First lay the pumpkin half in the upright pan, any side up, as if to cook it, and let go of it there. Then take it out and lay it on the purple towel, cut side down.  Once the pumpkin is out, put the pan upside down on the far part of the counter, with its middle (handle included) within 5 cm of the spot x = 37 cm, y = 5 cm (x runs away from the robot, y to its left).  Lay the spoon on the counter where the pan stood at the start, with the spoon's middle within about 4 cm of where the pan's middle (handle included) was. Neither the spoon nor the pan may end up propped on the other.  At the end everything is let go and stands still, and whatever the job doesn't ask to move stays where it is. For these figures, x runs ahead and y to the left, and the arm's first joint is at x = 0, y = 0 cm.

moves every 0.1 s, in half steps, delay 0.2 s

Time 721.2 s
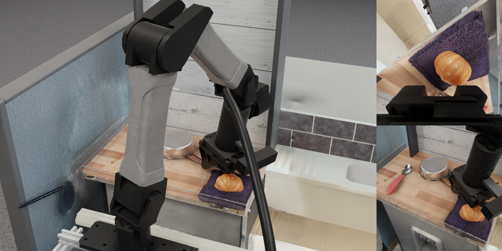C529 R508660489488598515420499440029

R496498500
R496498500
R496498500
hold
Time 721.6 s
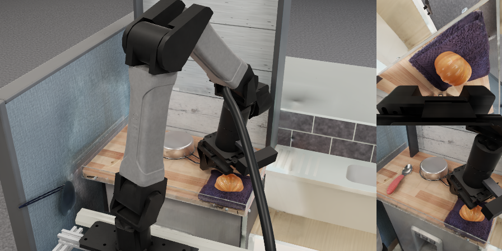C529 R508660489488598514420499440033

R498488500
R496478500
R492452501502494500500
R490428501502488496500
R476420507505466488500
R465422510509444479500
R450442505508424475500
R446460497504414472500
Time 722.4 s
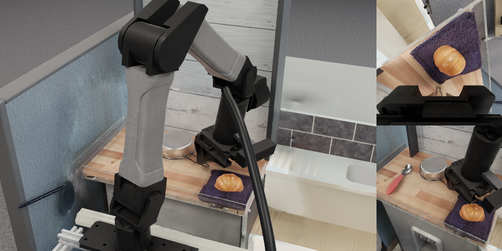C529 R506655490487598513424499435033

R448470495504410472509
R452470497506408470509
R456470499508406469505
R458470501510406469500
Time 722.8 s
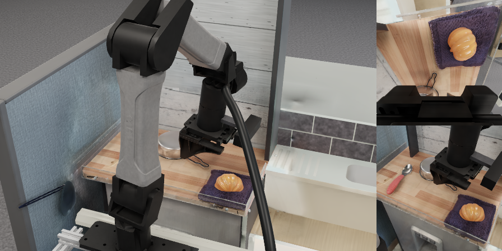C529 R495653490491599510457506410040

R458470503510406469500
R460470505512406469500
R462470506514406471500
R465470510516406471500
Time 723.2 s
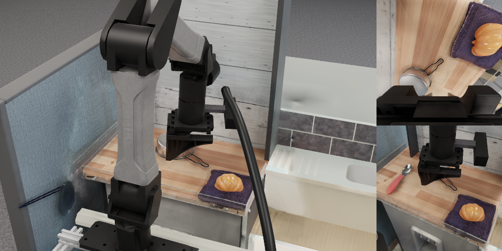C529 R485653489496600508503508400042

R467470514518406473500
R465470518518406473500
R465470522520406473500
R465470524520406473500
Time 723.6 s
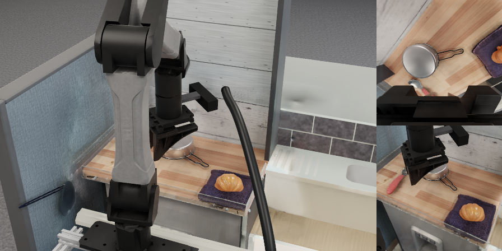C529 R476652488501600509548508413042

R466468528522406475500
R468466530523408477500
R476466532523424481500
R484464533523438483500
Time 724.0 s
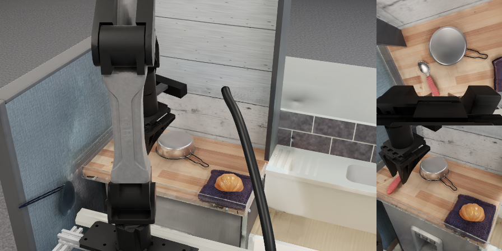C529 R468653487504599512583503445042

R498464534521462489500
R504464534520478493500
R508466532520488495500
R508466532520492497500
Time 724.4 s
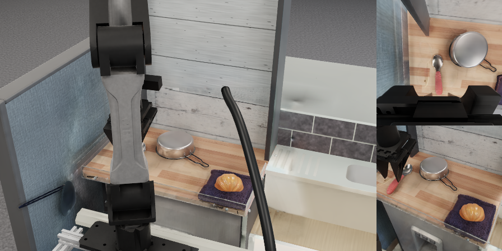C529 R464652487505599515596500471042

R506466532520494497500
R506466530518494497500
R504470528516496499500
R501480520510498499500
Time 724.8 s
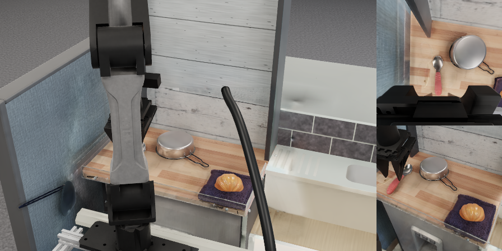C529 R465651488506598518596499474042

R503494510
R502502500
R502504496
R502504496
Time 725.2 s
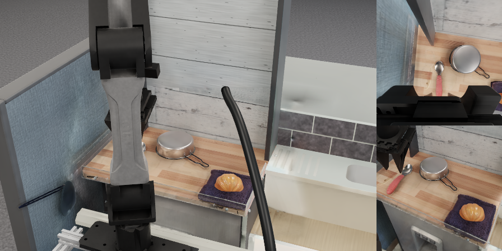C529 R465648492506597525597500475042

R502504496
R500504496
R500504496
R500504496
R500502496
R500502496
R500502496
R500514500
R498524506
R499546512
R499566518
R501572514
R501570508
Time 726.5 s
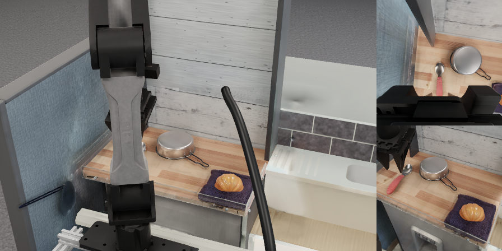C529 R465650493506597525597500475042

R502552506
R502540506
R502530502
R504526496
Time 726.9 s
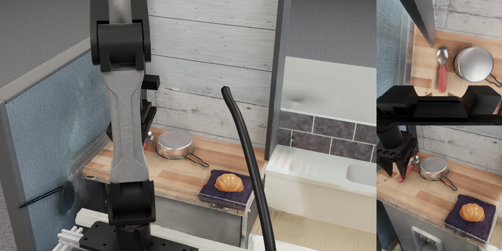C529 R465657495506597525597500475042

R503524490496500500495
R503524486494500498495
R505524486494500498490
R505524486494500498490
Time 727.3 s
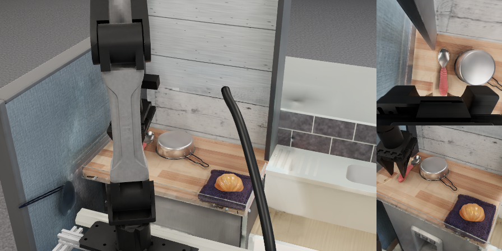C529 R465658497506596527597501475037

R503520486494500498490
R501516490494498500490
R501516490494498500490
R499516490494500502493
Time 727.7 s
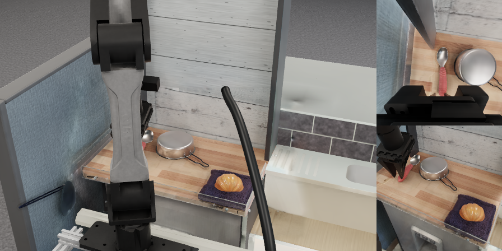C529 R465658497507596526597500475019

R495516488494500504495
R493516488494500504495
R495516488494500504495
R495516490494500504495
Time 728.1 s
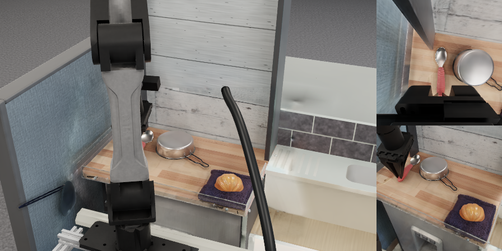C529 R466658497508596526597499476009

R495516490494500502495
R495516488494500502505
R497516488494500502500
R495516488494500504500
R495516488494500504500
R495516488494500504500
R497516488494500502500
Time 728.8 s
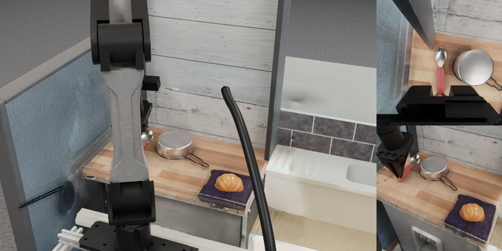C529 R466658497508596526597499476008

R495516488494500502500
R497516490494500502500
R495516488494500502500
R495516490494500504500
R495516488494500504500
R495516488494500504500
R495516488494500502500
R495508490494500502533
R497502490494500502533
R498488494500500502525
R498468502510500501500
R501460512524502498500
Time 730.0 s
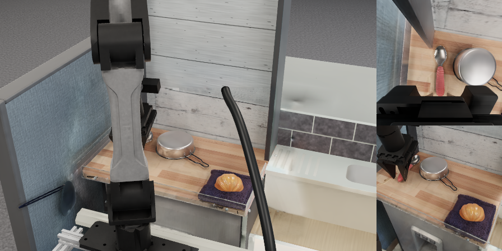C529 R466660496508597525597498476040

R503456522538504494500
R506452536550504491500
R509452552557506488500
R505454552552506491500
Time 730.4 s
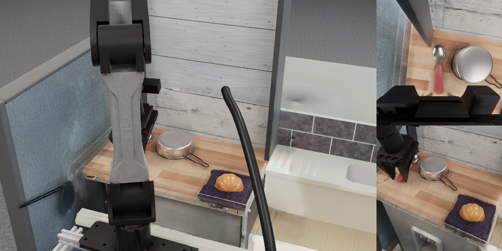C529 R467659495509595530597498475040

R501456550546504493500
R499458542534504496500
R496460534526504498500
R494464524520502499500
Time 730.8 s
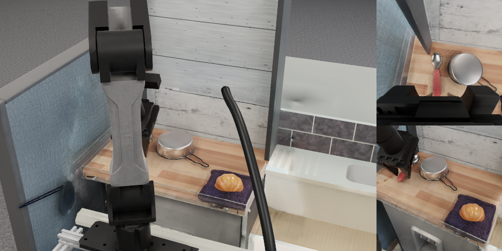C529 R469658498514588546596498474040

R493466518516502499500
R493468514514502501500
R493468512512502501500
R495472510510502501500
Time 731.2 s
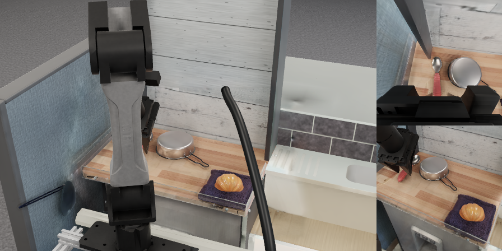C529 R469657500515585550596498473040

R497482508506502502500
R498492504
R500498504
R500498504
